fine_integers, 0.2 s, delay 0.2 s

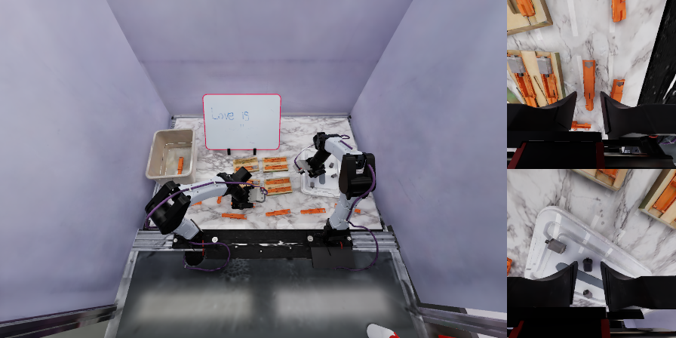R 329 -270 39, -14 25 -96, 89 45 -1, 49. L 170 91 28, -4 -40 -92, -100 8 1, 51. Camera -169 40 957, 49 0 -87, -1 -100 0
32896,-27039,3874,-15116,-24576,-2057,4873,16970,9136,2769,19051,-20557,3860,5133

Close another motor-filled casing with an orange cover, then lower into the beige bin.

32700,-27034,4069,-15076,-24508,-1995,4964,16972,9137,2771,19048,-20560,3861,5252
